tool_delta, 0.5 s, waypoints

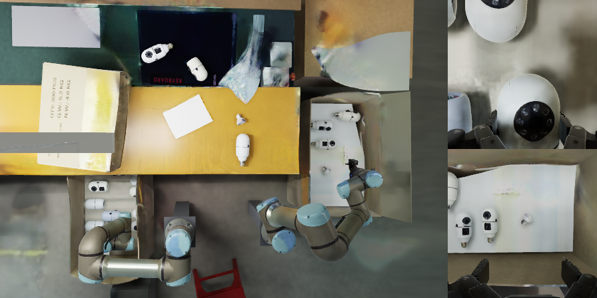R 817 2060 -215, -1 100 0, -1 0 -100, 87. L -485 2618 -645, 0 100 0, 0 0 -100, 69. Camera 2660, 8 100 -4, 100 -8 0

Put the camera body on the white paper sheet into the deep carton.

R500500500500500500501 L501499506500501500510
